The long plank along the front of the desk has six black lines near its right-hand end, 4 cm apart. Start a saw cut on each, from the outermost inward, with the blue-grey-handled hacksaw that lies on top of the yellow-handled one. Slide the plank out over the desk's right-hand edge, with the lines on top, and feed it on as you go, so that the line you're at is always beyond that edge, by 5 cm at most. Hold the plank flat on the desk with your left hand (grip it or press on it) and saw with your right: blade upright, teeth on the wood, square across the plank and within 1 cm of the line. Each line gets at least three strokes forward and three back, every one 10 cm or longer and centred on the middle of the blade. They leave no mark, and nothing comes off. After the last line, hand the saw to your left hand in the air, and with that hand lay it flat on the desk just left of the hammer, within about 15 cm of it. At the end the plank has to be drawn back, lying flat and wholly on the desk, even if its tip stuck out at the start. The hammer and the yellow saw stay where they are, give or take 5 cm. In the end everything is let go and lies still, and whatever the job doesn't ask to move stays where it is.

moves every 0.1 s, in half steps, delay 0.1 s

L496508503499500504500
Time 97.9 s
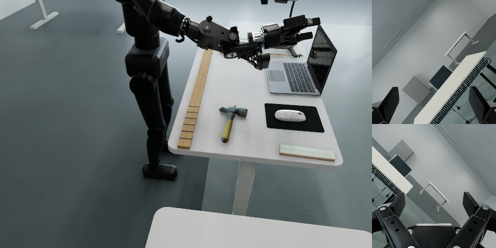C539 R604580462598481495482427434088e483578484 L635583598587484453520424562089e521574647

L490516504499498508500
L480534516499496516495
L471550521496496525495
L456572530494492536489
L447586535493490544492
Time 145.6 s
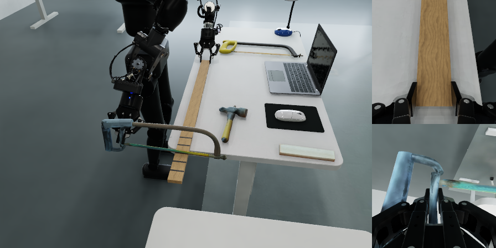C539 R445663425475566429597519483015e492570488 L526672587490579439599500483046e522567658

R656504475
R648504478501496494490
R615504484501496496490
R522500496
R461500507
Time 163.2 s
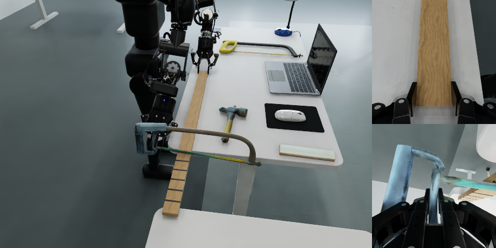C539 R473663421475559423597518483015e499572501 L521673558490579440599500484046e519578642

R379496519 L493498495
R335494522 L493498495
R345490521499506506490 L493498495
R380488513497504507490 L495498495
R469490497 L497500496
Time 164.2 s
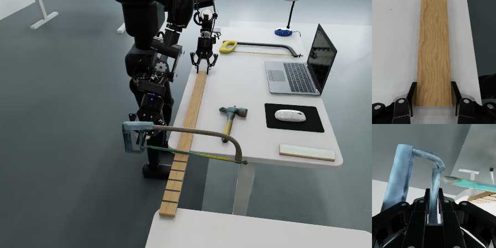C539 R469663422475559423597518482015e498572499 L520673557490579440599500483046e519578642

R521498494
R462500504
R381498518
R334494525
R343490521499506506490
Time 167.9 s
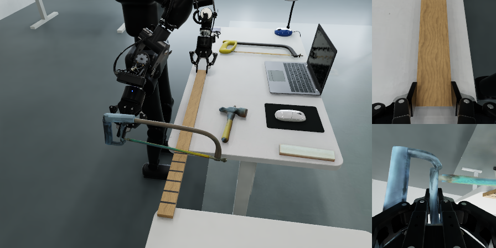C539 R447655425473558423596519481014e497570496 L519671557489579439598500482046e520577643

R585476487499496496490 L517502566
R561482489499496496490 L519502584
R532492497 L522504602
R520496497 L523504608
R510500498 L523504612
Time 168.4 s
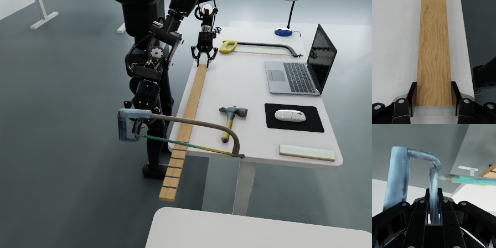C539 R459650423474559423597519482014e502563500 L521670573489578439598500482046e519573654

R510500498 L523504612
R510500498 L523504612e477480567
R508500497 L521502612e476480561
R504500497 L519504612
L522504614
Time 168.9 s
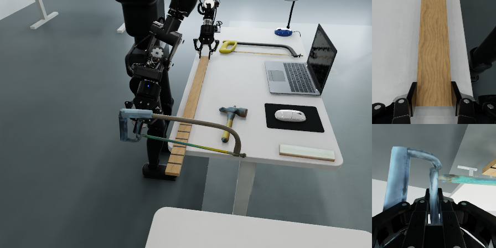C539 R461650423475559423597518483014e502562500 L525670599488578438598500482046e515568670

R505500505500502498490 L521504612
R510498508500504498490 L522504614
R524498522502512498490 L521502608
R536496532501518496490 L518502602
R561496548502522489490 L514502583
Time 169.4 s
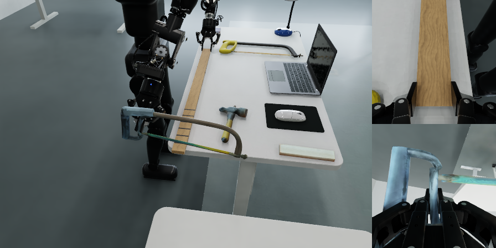C539 R462649426471559425596518477014e504560502 L529671621489578438598500482046e512565677

R569492559504526487490 L512502567
R581488571507530483490 L507504541e507494495
R589484578509532480490 L504506526502500498490e512496490
R592480584510530478490 L511504506
R590478584512528476490e500430510 L508504497
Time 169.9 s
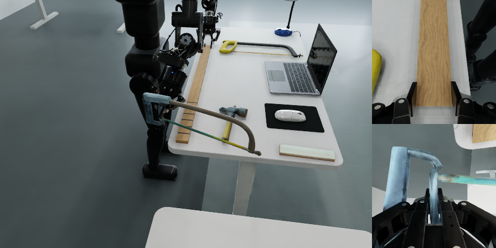C539 R478646443459567438587509452014e507547509 L530672632489579440598500482046e511564678

R584474587516526475490e492426503 L502504500498500500514
R582472587518526473490 L500504500498500502514
R578470588519524470490 L498502500500500500512e510496490
R574468591521522470490 Le512492490
R571464593525522471490 L506490497
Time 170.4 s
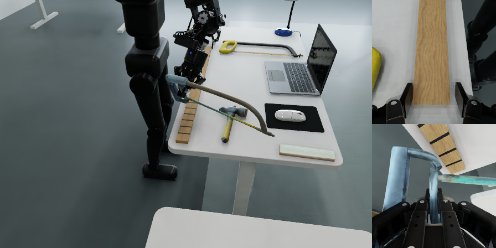C539 R497640465464584459574499433014e505530511 L530673632489579439598500483058e512564677

R569462596529520471490 L508484497
R568460598531518468490 L499462506
R566458600533516468490 L502438510
R564454603537516467490 L509426503497498494500
R562450603539514469490 L509426494494498489500
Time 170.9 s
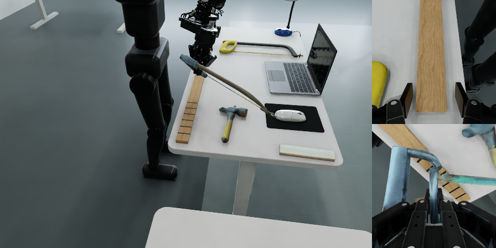C539 R514630493485599492560503420014e496513507 L530662629489577437598498481058e513556680

R557448606541514469490 L506434479487498482500e490446522
R555446608545514468490 L506440464480498477500e487460518
R552442611549512469490e443482431 L504432442473500474493
R552440613551512469490e446496422 L504422428469500471493
R548436615556514470490 L504414418465502474490
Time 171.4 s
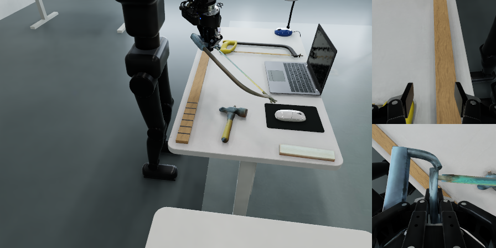C539 R526619517509596528553519418014e486506498 L532647618502566425595477481054e510548684

R544434614558514472490 L502414416464504478493
R542430616562512473490 L501414415464506482494
R537430619565512475490e483552434 L501416413465508486500
R533428620567512476490e495568436 L500416407466510492500
R531424619572514480490 L500416405465510498500
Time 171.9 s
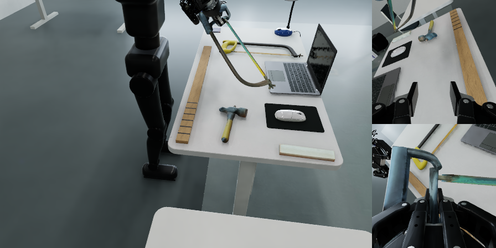C539 R536602546534564569553547429014e480513484 L534624595507539408587453487045e510548684

R525430607568512484490 L503422410468510503500
R518438602563508487490e535594480 L504430418472510505500
R511450587553506491490e529594483 L503446433479508506500e518522477
R510458567546506494490 L501456445481506507500e511524482
R506474544530504497490 L497482470490502510500
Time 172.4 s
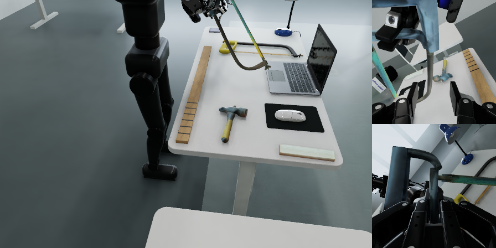C539 R542587571547517587555572457014e486532477 L536605574499514401587451492045e515552678

R501476532520502497490e507550495 L495490481493502507500
R503484516512500498490e496534490 L497496492
R503488504506502499490
R504492499
R503488504
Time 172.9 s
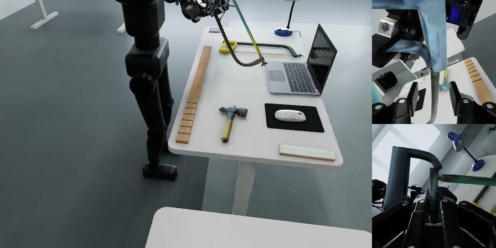C539 R542585576548507587554576464014e488540477 L535603571497510401588453493045e516554676

R504488501
R502488502
R502488502
R500492502
R500496502
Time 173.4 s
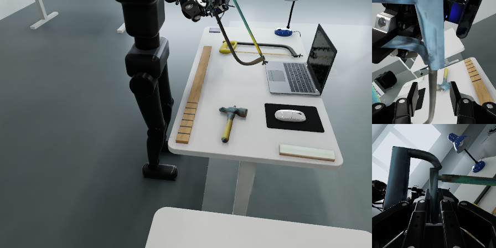C539 R543583576549506587555576464014e488540477 L535603571497510401588454493045e516554676

hold
hold
L501500492502498500500
L502500486
L499500472502498498500
L501502461503496495500
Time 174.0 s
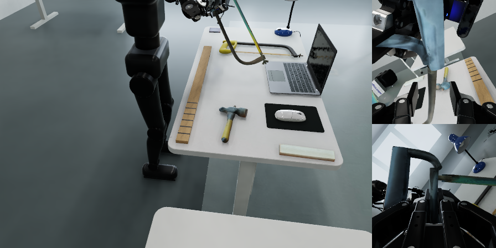C539 R543583576549506587555576464014e488540477 L535603569499511401588454494045e517554675

L497502460
L498500464
L499502468
L501502469e504518487
L501502480e501516492
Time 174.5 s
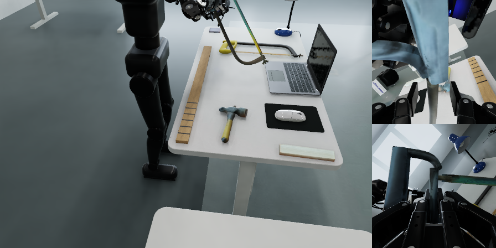C539 R543583576549506587555576464014e488540477 L535604560500512401588452494045e519556671

L498506490
L499506496502500500460
L502504498502500500460
L500502500500500500467
L500502500500500500484
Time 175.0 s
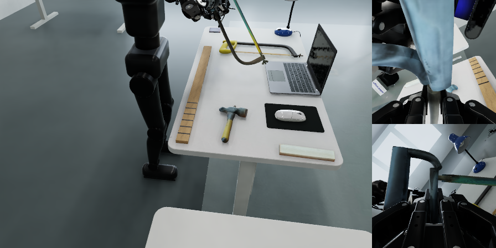C539 R543583576549506587555576464014e488540477 L536604558500512401588452494016e520558670

L500502500500500500484
L500502500500500500484
R500500498500498498514
R500500498500498498509
R497500492500500500506
R494504487e476522478 L500496500
R479502463e452522459 L500496500
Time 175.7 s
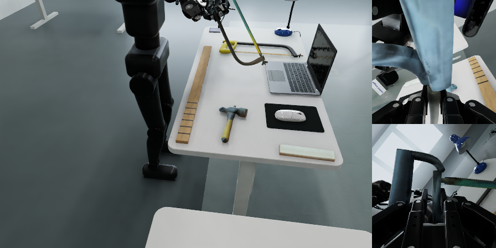C539 R542582576548505588556575465022e486540476 L535605558500512401588452494017e519558670

R469502438 L502496500
R465504425500502502509 L506498501
R464504423498502502509 L504498501
R475506439498502502507 L506500501503502493490
R485506460e454506480 L511502502506504487490
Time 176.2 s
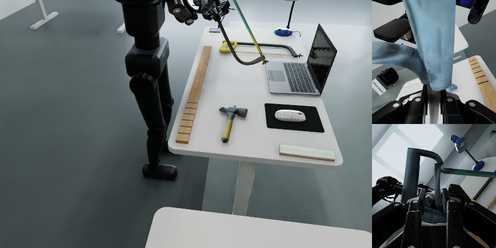C539 R535581562548504588556575466030e473540468 L535605558500513401588452494017e520558670

R493508481e471514487 L519508503508508476490
R498510488 L523512504511510470490
R499510496 L529514503514514463490
R500508498 L531516501517518458490
R498508498 L535518502519520456490
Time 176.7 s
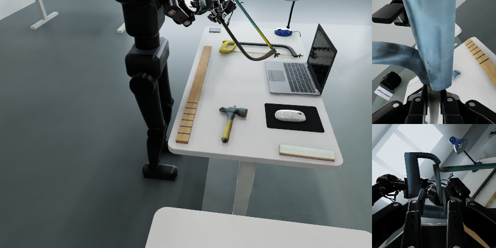C539 R533581559548504587556575466031e468541465 L542609560495525403569431478017e522555667

R498508498 L533518500520522454490
R500506498 L531520503522522454490
R500504498e489512496 L531522501523524455490
Re489514494 L533522502521526458490
R502502498 L531520501521526458490
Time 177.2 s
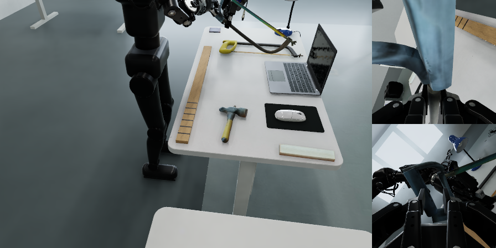C539 R533582559548505588556575465031e468542465 L549615561490545411534418454017e525550662

R500502500 L528522499521526458490
L526522500521528458490
L526522500521530460490
L524522498520530460490
L524522496520532460490
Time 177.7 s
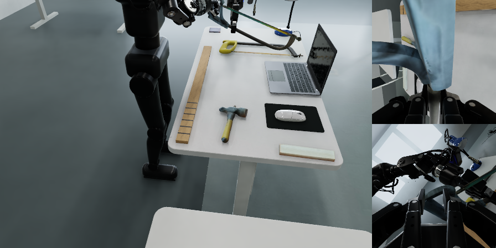C539 R533582559548505587556576465031e467543465 L556623564491568427484427434017e529547653

Re489512496 L522522498520532462490
Re489512496 L520522499520534462490
L518524497518534462490
L518524497518534460490
L518524497518536460490
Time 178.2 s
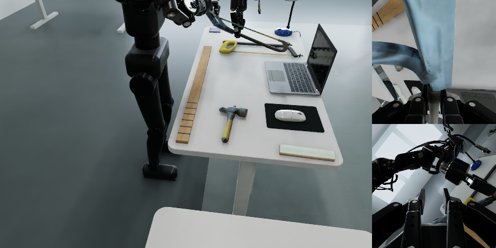C539 R533582559548505588555576465031e466545464 L560630565496581442446449433017e530545646

L513524496516538463490
L513524496514538463490
L514526498514538461490
L511528496514540461490
Re489512496 L507528495512540463490
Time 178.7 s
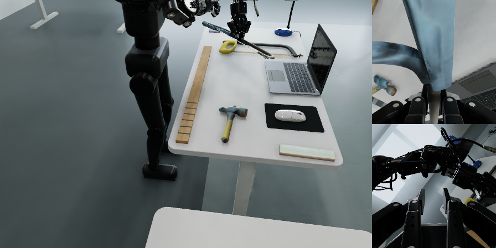C539 R533582559548505587556576465031e466545464 L565638567509589455412486455017e531543638

Re489512496 L507528495512540461490
L506528497510542462490
L504528497508542462490
R500496500 L504528497506538462490
L502526498504536467490e500520500
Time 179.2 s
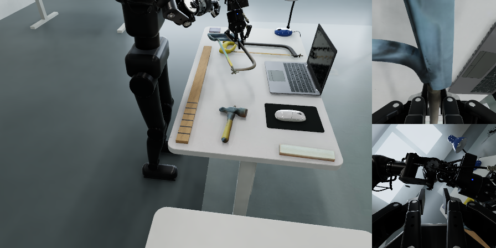C539 R533582559548505587556575465031e465546464 L567646567524587457403522490017e531544635

L498522498502530475490e499522504
L500520500501522480490
L502514502502514486490
L497508496499508492490
Re493510497 L499502494497504494490
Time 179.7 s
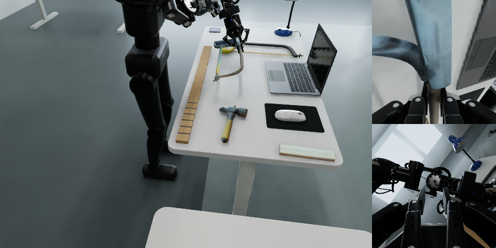C539 R533582559548505587556576465031e464546464 L567650568529584454407537507017e531547634

Re493510497
hold
hold
hold
hold
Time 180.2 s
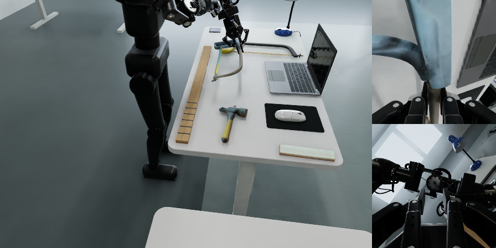C539 R533582559548505587556575465031e464547463 L567650567530583453408538508016e531547634

hold
hold
hold
L500506500
L500514500
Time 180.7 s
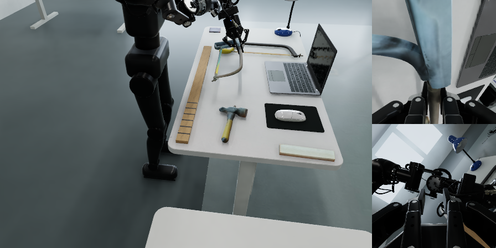C539 R533582559548505587556576465031e464548463 L567650567530583453408538508016e530548634

L502532500
L502546500
L500556500
L498558498
L496548499
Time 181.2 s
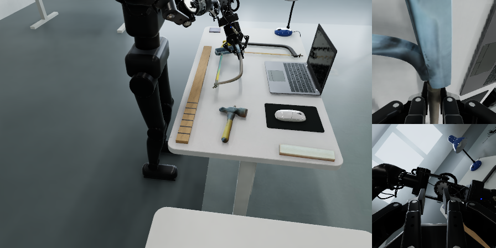C539 R533582559548505587556575465031e464548463 L568659567531583453408539508016e529555632

L494540499e486546502
L496534499e487542504
L499534504
L496530503
L496524499
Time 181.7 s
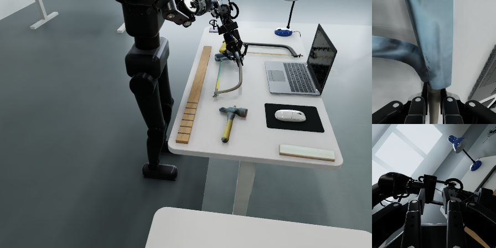C539 R533582559548505587556575465031e464548463 L568668567531582453408539508017e526565631

L494518501
L494514501
L494510501
L494506501
L494504501
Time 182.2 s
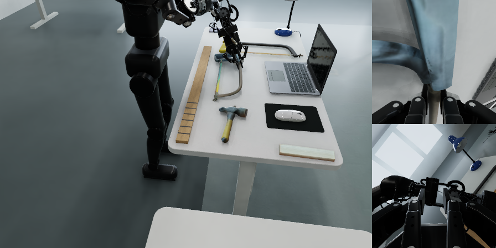C539 R533582559548505587556575465031e464548463 L568671567531582453408539508017e525568630

L496504501e497506509
L496504501e497506509
L501502506
L505500507
L505498505
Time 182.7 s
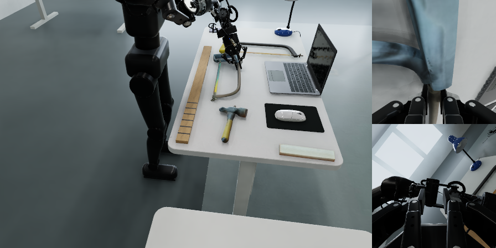C539 R533582559548505587556575465031e464548463 L567671566530583452408538508017e524569630

L505498503
L505498503
hold
hold
hold
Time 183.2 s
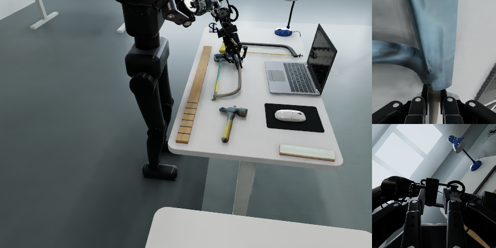C539 R533582559548505587556575465031e464548463 L568671567530583453408538508017e524569631

L500500500500500500514
hold
L500500500500500500516
L500500500500500500507
L498496502
L496494503
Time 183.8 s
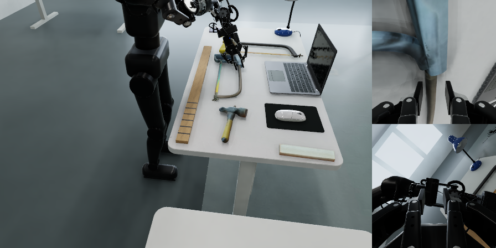C539 R533582559548505587556575465031e464548463 L568671567530583453408539508033e525568632

L493480509
L491464516e515472542
L494446515e518458548
L497436517
L501428508
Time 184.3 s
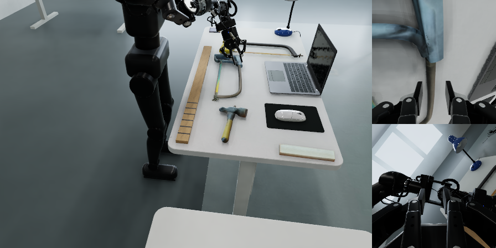C539 R533582559548505587556575465031e464548463 L565661570530583453408538508033e528561638

L505424503
L506442501
L504462501
L500484502
L500494500
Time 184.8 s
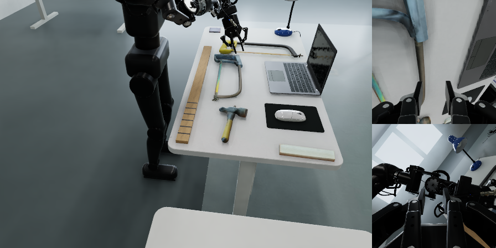C539 R533582559548505587556575465031e464548463 L566649570530583453408539508033e530552643

hold
hold
hold
hold
hold
